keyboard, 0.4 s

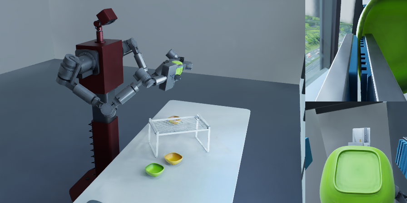R 156 458 1759, 58 1 82, -15 98 9, 71. L 180 456 1847, 0 -5 -100, -99 -14 1, 2. Camera 939, 0 34 94, 100 0 0

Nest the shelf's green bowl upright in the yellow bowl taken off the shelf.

R> d1 r3 s6 L> a1 r3 w6 x2
